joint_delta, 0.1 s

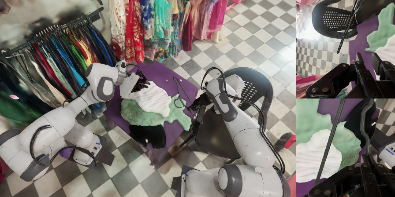R joints 27 -16 -18 -134 30 104 -73, 371 -209 301, -31 51 -80, -87 20 46, 6. L joints -8 -44 -23 -148 -65 138 -46, 372 71 444, 38 -68 -63, -62 32 -72, 22. Camera -97 -93 1292, 41 14 -90, 32 -95 0

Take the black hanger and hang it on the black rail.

R552565505587571429371495 L452591510552483473656499
